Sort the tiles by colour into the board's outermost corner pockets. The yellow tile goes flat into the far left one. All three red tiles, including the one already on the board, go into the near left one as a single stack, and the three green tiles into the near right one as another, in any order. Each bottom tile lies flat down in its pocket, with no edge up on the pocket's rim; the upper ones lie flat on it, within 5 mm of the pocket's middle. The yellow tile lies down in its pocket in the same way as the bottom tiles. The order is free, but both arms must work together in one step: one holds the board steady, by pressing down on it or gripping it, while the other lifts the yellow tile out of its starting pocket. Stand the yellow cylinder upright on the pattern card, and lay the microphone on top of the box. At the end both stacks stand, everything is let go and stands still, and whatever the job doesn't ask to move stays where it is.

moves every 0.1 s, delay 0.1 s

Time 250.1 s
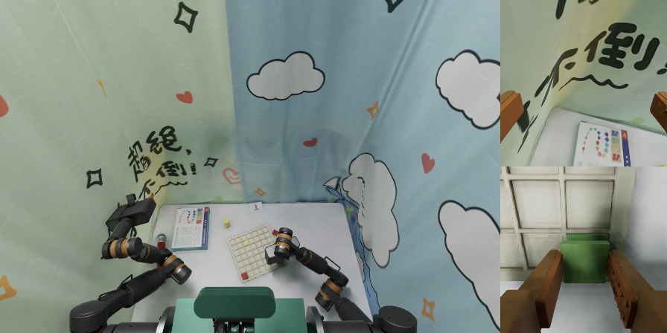C550 R528785356499600500593501537024e581763326 L391704390493542591596478517072e414747342

R502504500
R501503500
R500502500499500500517
R500500500500500500517
R500500500500500500510
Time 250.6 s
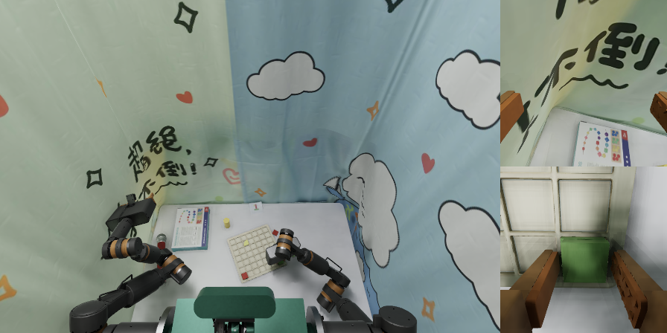C550 R529787356499600500592501538034e582764326 L391704390493542591596478517072e414747342

hold
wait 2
R500496500
R500493500
R500489500
R500486500
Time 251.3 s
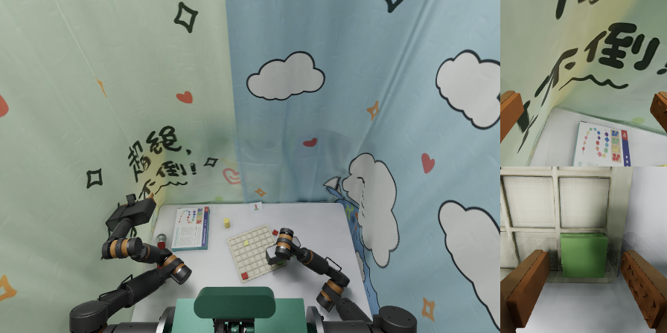C550 R529786356499600500592501539040e582764326 L391704390493542591596478517072e414747342

R499491500
R499497500
hold
hold
R507495505500498500500
R514491509500495500500
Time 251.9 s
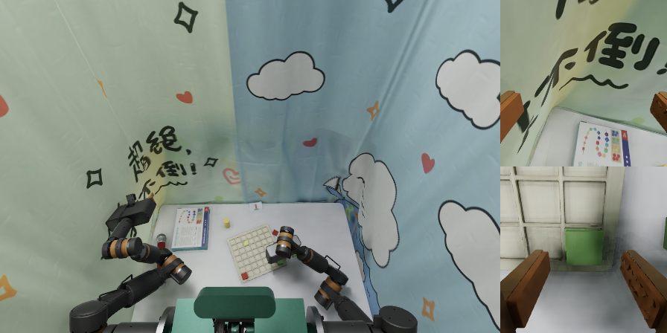C550 R529782356499600500592501539040e581762328 L391704390493542591596478517072e414747342

R525493515500492499500
R533497519500490499500
R531501518500491499500
R526504515500492499500
R515510509500496500500
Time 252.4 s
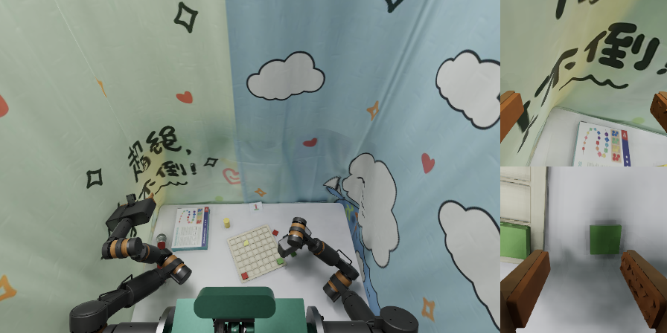C550 R542780364500600500584500554040e591760332 L391704390493542591596478517072e414747342

R506515503
R501510500
R500503499
R500500500
hold
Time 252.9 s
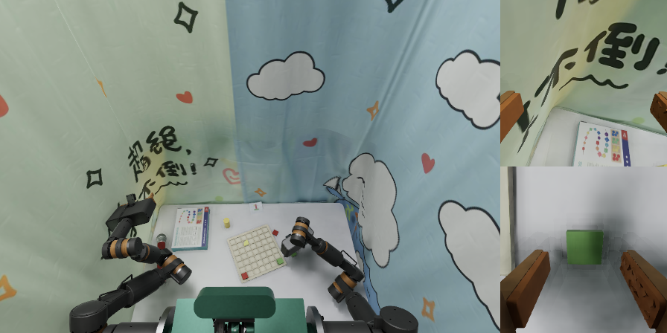C550 R545784366500600499584501555040e596760331 L391704390493542591596478517072e414747342

R500506500
R500512500499501500500
R501512499
R501509500
R500506500
R500504500
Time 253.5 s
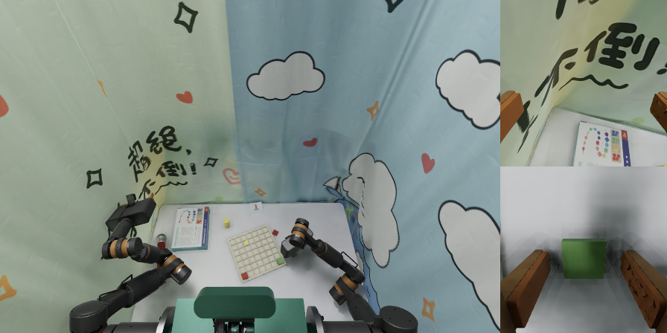C550 R545788366499600499584501554040e597761330 L391704390493542591596478517072e414747342

R500502500500500500479
R500501500500500500479e504497502
R500500500500500500487e504497502
hold
hold
